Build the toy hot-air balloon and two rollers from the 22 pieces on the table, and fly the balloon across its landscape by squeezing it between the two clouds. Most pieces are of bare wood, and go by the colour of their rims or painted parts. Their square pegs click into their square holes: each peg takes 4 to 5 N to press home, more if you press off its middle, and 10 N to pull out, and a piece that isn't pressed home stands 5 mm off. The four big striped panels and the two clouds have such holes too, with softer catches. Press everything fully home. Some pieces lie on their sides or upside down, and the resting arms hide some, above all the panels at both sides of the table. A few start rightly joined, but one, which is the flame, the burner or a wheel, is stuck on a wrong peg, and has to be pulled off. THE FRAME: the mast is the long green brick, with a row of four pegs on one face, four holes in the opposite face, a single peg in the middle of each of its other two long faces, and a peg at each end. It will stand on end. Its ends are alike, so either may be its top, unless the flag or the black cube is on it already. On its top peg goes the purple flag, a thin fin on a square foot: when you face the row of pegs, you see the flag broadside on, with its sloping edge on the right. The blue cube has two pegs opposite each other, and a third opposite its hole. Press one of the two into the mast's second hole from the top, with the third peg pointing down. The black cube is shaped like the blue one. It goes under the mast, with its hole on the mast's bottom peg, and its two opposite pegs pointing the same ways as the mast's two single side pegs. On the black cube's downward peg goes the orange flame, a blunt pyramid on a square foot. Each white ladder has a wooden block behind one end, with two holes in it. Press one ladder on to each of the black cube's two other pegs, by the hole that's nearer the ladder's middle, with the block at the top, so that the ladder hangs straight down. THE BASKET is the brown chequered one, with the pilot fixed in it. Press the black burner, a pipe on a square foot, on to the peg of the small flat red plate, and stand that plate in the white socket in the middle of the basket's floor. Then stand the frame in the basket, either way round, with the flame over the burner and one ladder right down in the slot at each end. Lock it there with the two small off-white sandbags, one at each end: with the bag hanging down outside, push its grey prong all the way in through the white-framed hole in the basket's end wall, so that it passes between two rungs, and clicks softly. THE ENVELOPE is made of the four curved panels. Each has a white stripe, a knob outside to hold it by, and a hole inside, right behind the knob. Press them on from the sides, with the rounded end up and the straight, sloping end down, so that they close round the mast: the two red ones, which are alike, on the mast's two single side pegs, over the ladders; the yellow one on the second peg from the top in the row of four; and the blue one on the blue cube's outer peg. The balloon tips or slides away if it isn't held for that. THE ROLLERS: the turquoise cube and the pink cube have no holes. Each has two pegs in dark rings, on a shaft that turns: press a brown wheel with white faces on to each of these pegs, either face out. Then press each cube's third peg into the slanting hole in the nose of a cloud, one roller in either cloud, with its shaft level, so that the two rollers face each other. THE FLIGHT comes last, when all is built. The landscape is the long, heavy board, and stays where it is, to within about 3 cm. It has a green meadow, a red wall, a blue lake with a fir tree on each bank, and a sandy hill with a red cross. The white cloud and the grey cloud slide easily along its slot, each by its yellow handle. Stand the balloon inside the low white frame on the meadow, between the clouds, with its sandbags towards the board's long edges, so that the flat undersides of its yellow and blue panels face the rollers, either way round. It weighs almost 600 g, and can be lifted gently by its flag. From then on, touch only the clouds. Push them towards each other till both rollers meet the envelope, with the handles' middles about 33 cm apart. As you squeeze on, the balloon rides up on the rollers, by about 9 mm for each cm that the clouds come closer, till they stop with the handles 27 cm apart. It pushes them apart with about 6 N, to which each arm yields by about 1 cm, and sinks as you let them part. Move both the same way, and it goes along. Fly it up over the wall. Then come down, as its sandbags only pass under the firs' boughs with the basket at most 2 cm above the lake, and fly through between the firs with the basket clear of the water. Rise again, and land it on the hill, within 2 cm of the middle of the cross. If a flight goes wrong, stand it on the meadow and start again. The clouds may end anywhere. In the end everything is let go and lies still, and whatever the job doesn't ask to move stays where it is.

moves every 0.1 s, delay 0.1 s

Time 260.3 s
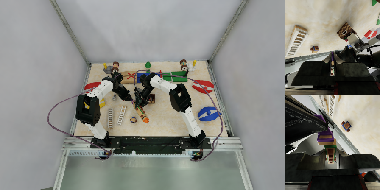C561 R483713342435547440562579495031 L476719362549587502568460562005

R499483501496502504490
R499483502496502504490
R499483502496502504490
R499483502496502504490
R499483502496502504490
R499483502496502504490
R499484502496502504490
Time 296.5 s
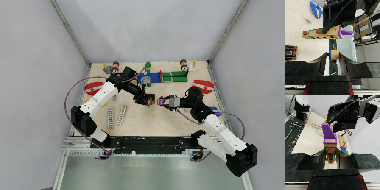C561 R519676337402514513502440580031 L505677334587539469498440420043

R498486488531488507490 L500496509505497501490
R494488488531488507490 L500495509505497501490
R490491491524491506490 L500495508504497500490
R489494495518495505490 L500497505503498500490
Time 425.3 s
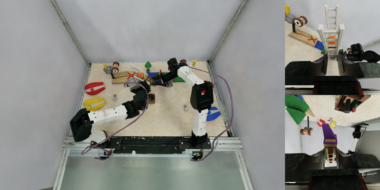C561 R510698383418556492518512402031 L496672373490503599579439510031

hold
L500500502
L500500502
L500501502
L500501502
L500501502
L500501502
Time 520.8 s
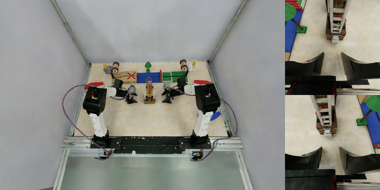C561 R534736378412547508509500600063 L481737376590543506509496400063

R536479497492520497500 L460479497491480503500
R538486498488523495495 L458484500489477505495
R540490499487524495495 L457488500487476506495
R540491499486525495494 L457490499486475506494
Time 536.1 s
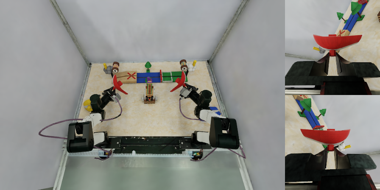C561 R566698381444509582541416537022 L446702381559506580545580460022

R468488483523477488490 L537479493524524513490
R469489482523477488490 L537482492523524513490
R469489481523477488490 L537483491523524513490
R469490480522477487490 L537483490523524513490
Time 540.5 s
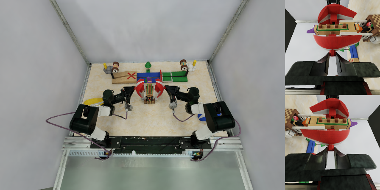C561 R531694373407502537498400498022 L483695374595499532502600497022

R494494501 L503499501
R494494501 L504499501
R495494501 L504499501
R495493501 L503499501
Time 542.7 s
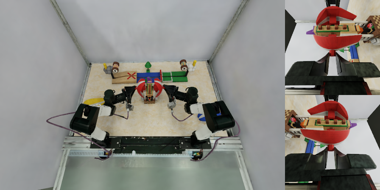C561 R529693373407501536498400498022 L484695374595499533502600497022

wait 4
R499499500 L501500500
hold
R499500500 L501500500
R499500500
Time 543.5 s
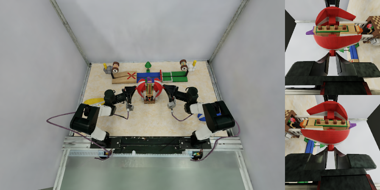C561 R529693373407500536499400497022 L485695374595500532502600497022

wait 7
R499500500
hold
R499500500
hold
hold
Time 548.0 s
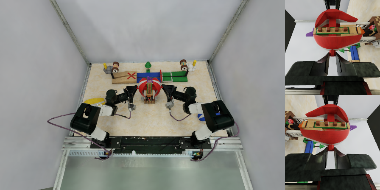C561 R526693373407500537499400497022 L488695374594499534502600497022

R471499472500482500490 L529498472501518500490
R471499472500482500490 L528498472501518500490
R471499471500482500490 L528498472501518500490
R471499471500482500490 L528498472501518500490
R478499477500486500490 L522498477501515500490
R483499482500489500490 L517498482501512500490
R487499486500491500490 L513499485501509500490
R490500488500493500490 L510499488501507500490
R491500489500494500490 L509499488501507500490
R493500491500495500490 L507499490501506500490
R495500493500496500490 L505500492500504500490
R498500495500497500490 L502500494500503500490
R500500497500499500490 L500500496500502500490
R502500499500500500490 L498500498500500500490
R503500499 L497500499
R503500499 L497500498
R502500499 L498500498
R502500499 L498500498
R502500499 L498500498
R502500499 L498500498
R502500499 L498500498
R502500499 L498500498
L498500498
L499500498
R501500498 L499500498
L498500498
L498500498
L498500498
R501500498500500500540 L498500498500500500540
R501500497500499500540 L497500498500500500540
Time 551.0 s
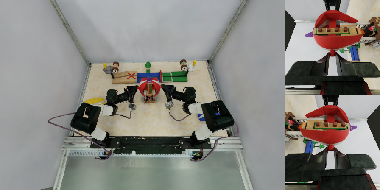C561 R526693373407500537499400497024 L488695375594499534502600497024

R502500498500500500537 L497500497500501500537
R503500499 L497500497
R504500500 L497500496
R505500500 L495500497
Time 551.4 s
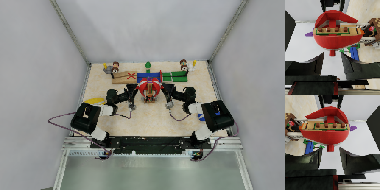C561 R525693373406500535499400497061 L488695374594499533502600497062

R509500499 L491500497
R513500499 L487500496
R520501497 L480501494
R522501494 L477501492
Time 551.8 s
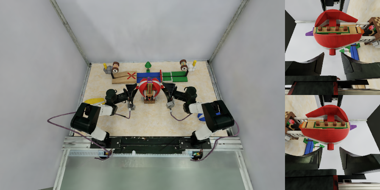C561 R528693374407500536499400497061 L486694375594499533502600497062

R519501492 L479501489
R516500491 L482502488
R513500491 L485503487
R513502492 L486505488
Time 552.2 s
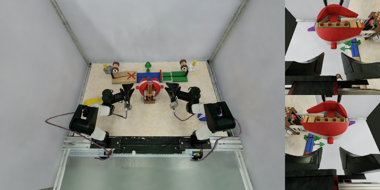C561 R534692373407500536499400496061 L480693375594498533502600499062

R512502492 L486506489
R511502493 L488505489
R510502493 L488504489
R511502493 L488504489
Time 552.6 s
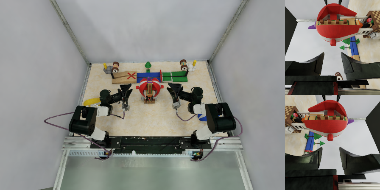C561 R537692372407500536499400496061 L477694374594499533502600498062

R508503493 L490504489
R506502494 L493504490
R503502495 L496504491
R502502495 L496505492
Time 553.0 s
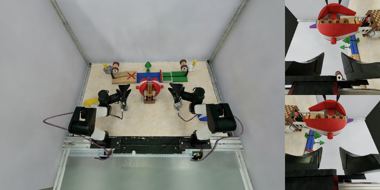C561 R539692371406500535499400496061 L475693373595498532502600499062

R502503496 L496505492
R503503497 L496505493
R503503497 L496505493
R503503497 L496505493
R503503497 L496505493
R503503497 L496506493
R503503497 L496505493
R503503497 L496505493
R503503497 L496505493
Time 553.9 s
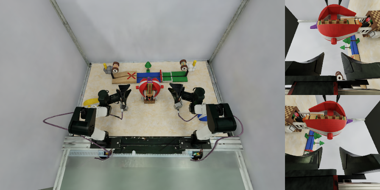C561 R539692371406500535499400496061 L475693373595498532502600499062

R502503498 L496506493
R502502499 L496506493
L497504494
L497503496
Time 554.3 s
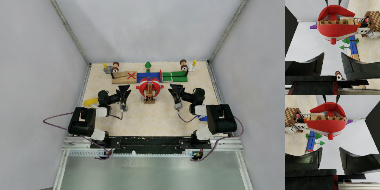C561 R539693370406500535499400497061 L475694373595498532502600498062

L497503496
L497503496
L497503496
L497504496
L498503496
L498503496
L498503496
L498503496
L498503496
L498503496
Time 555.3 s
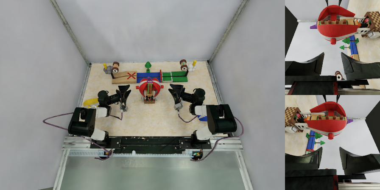C561 R539693370407500536499400497061 L475694372595498532502600498062

L498503498
L499502499
hold
hold
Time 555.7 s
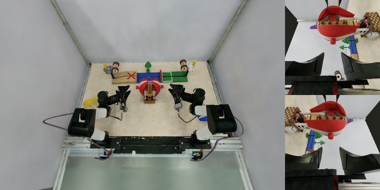C561 R539693370407500536499400497061 L475694372595498533502600498062

hold
R500487500
R501475500
R501464501
R501460504
R501463507492499500500
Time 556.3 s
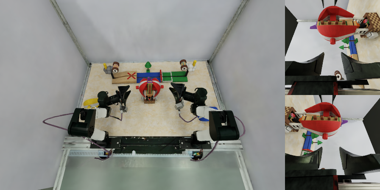C561 R540683369407498536499400492061 L475694371595499532502600498062

R501470506484498500500
R498475504476497501500
R493478502471496501500
R486485501466495502507
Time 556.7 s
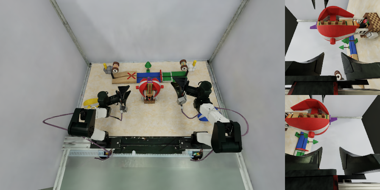C561 R541670371407501537500400501061 L475694371595499532502600497062

R480490501464495502507
R475494499463495502507
R473495499463495502500
R473495501463496501500
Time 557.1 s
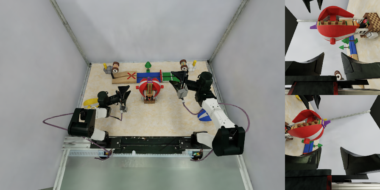C561 R535662371405508532502404528070 L475694371595499532502600497062

R473496502463497501500
R473496501464497501505
R473494500464497501505
R473492500465497501506
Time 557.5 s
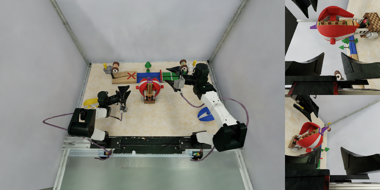C561 R528658373405514526503416554074 L475694371595499532502600497062

R473490500465497501500
R473490498466497501505
R472490497466496501500
R472490497466496502500
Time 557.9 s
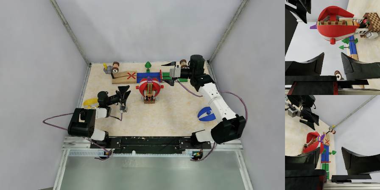C561 R520653375404519520503435576080 L475694371595499532502600497062

R472489497466496502500
R472489496466496501500
R472486496467496501500
R471486495467496501500
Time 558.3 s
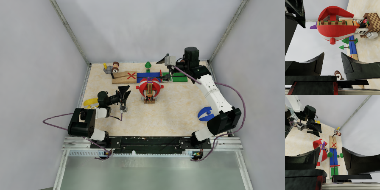C561 R513648377403520512503458591080 L475694371595499532502600497062

R471487494467495502500
R475500494468495501500
R479511493471495501500
R485514492478495501500
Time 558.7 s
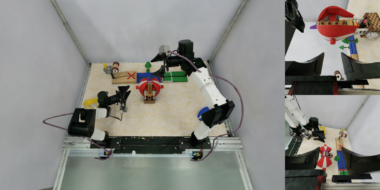C561 R506646378402521507503484599080 L475694371595499532502600497062

R488513491486495502500
R491512491492494502500
R491514492495494502500
R492510492498494502500
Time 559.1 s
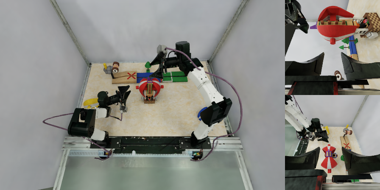C561 R505651378403522505504497600080 L475694371595499532502600497062

R492506492500494503500
R493505492501494503500
R493503491502494503500
R493499490503494504500
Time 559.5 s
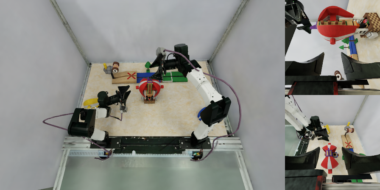C561 R505656378403523504504499600080 L475694371595499532502600497062

R494494490503494504500
R494491489503494504500
R494487489503494504500
R494488488503494504500
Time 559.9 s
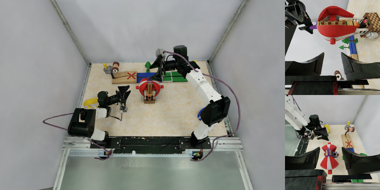C561 R505658379403523505505499600080 L475694371595499532502600497062

R495488488503494503500
R495488488503493503500
R495489488503493503500
R495489488503494503500
R495489488503494503500
R495489488503494503500
R495489488503494503500
R495489488503494503500
R495489488503494503500
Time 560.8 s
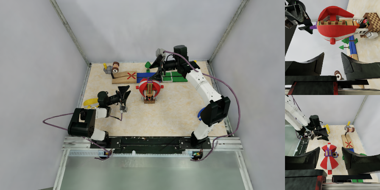C561 R505657379403522504504499600080 L475694371595499532502600497062

R495490489503494503500
R497491492503496502500
R498494496502497501500
R499496499
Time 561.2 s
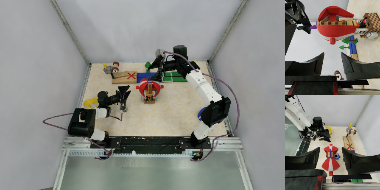C561 R504655376402520500500498600080 L475694371595499532502600497062

R500497500
R500497500
R500497501
R500497501
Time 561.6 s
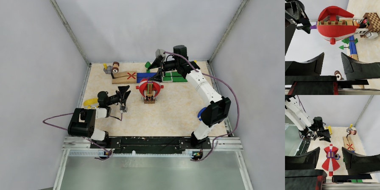C561 R504655376402520500499498600080 L475694371595499532502600497062

R499497501
R499497501
R500497501
R500497501
R500497501
R499508501
R499516501
R499523501
R499521501
R499518501
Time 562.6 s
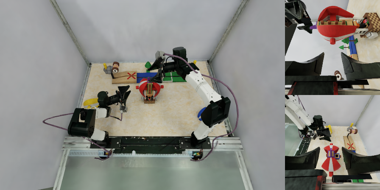C561 R504661375402521499499500600080 L475694371595499532502600497062

R499513501503500502500
R499514501503500502500
R499513501
R499508502
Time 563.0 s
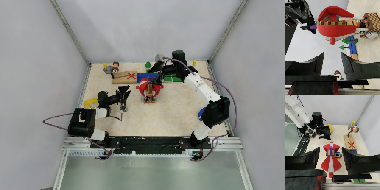C561 R503665375402520499499498600080 L475694371595499532502600497062

R499508501
R499509500
R500511499
R500509500
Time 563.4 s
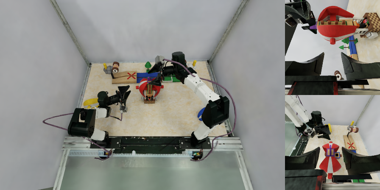C561 R503667376402520500499496600080 L475694371595499532502600497062

R500506500
R500503500
R500503499
R500504499
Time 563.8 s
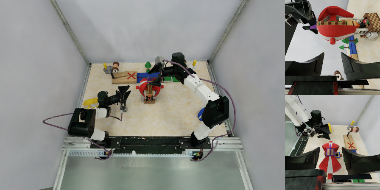C561 R503667376402519500499495600080 L475694371595499532502600497062

R500504499
R500503499
R500502499
R500503499
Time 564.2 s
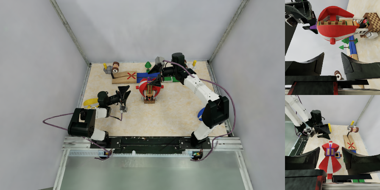C561 R503668376402519500499495600080 L475694371595499532502600497062

R500503499
R500503499
R500503499
R500503499
R500502499
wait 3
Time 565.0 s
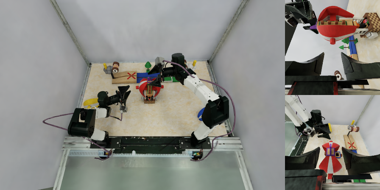C561 R503668376402519500499496600080 L475694371595499532502600497062

R500500500500500500460
R500500500500500500460
R500500500500500500460
R500500500500500500460
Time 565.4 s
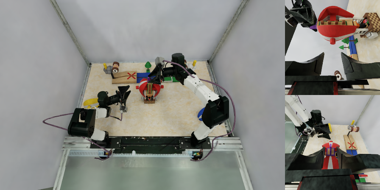C561 R503668376402519500499496600037 L475694371595499532502600497062

R500500500500500500463
R500500500500500500482
hold
hold
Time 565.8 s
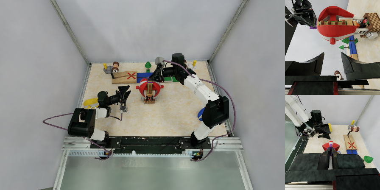C561 R503668375402519500499497600005 L475694371595499532502600497062

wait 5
R500501501500504500496
R500501501500508500496
R500502502500512500496
R499502505499515499496
R499503508498517499496
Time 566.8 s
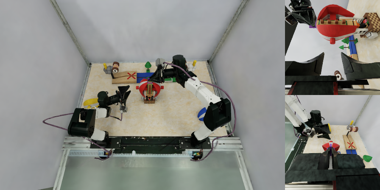C561 R503668374402518506505494600005 L475694371595499532502600497062

R500503510497518499496
R500503510497519500496
R500503511497519500496
R501503511497519500496
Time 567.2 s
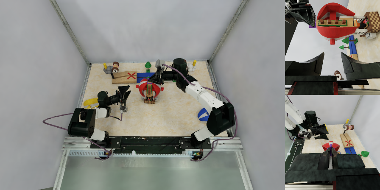C561 R503668374403518519518494598005 L475694371595499532502600497062

R501503512497520500496
R502503512497520500496
R502503512497520500496
R502503512497520500496
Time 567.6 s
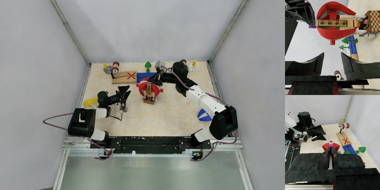C561 R503668374407519532531494595005 L475694371595499532502600497062

R503503513497520500496
R503503513497520500496
R504503513498521501496
R504503513498521501496
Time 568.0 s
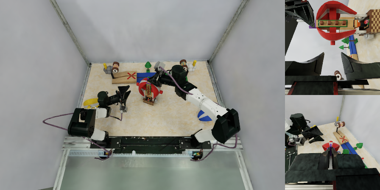C561 R503668374412519544544495590005 L475694371595499532502600497062

R505503512498521501496
R505503513498521501496
R505503514498521501496
R506503514499521501496
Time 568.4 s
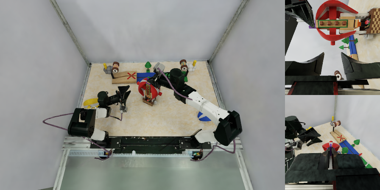C561 R503668374419519556556496583005 L475694371595499532502600497062

R506503514499521500496
R507503514499522500496
R508503514499522500496
R509503514500523500496
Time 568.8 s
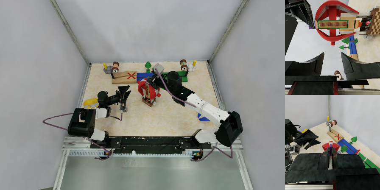C561 R503668374427520566566496575005 L475694371595499532502600497062

R510504514500523500496
R511504514500523500496
R512504515500523500496
R512504515500523500496
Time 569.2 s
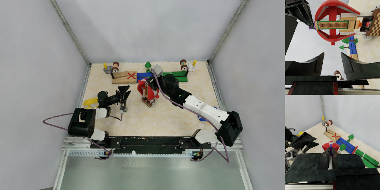C561 R503668374437520575576497565005 L475694371595499532502600497062

R512504515500524500496
R512504515500524500496
R511503515500524500496
R511503516500524500496
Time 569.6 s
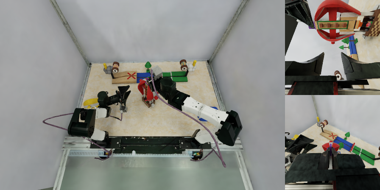C561 R504668374448519583584497554005 L475694371595499532502600497062

R511503516500524499496
R511503516500524499496
R511503516500525499496
R512503516500525498496
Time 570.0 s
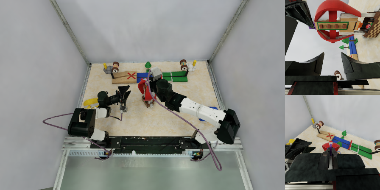C561 R504668374459519589591498542005 L475694371595499532502600497062

R512503515499525498496
R512503514499525498496
R513502513499525498496
R513502511500524498496
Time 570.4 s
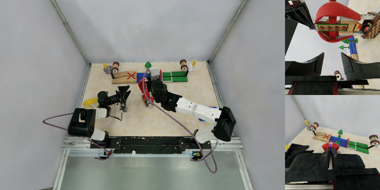C561 R504668375473519594596498528005 L475694371595499532502600497062

R513501510500524498496
R513501509500524497496
R513500509500524497496
R513501508500520497496
